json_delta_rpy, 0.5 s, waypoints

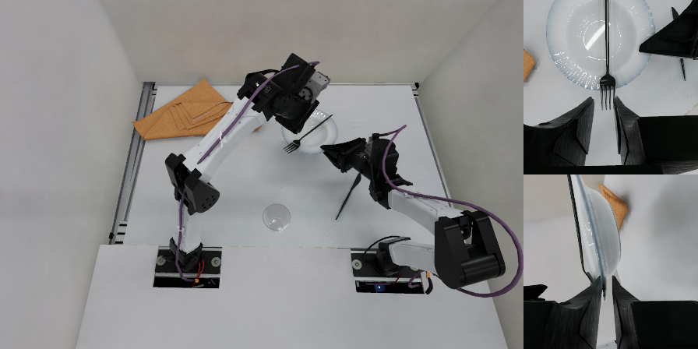R 325 -124 157, 78 55 -30, -25 -16 -95, 10. L 331 -23 266, 43 -43 -79, -70 -72 1, 26. Camera -173 49 929, 46 3 -89, 2 -100 -2

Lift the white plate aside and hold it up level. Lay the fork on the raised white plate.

{"right": {"position": {"x": 7.7, "y": -15.9, "z": -2.0}, "rotation": {"roll": -0.2, "pitch": 0.5, "yaw": -2.7}, "grip": 0.00}, "left": {"position": {"x": 4.2, "y": -1.9, "z": 2.5}, "rotation": {"roll": -0.4, "pitch": -0.9, "yaw": 0.0}, "grip": 0.28}}
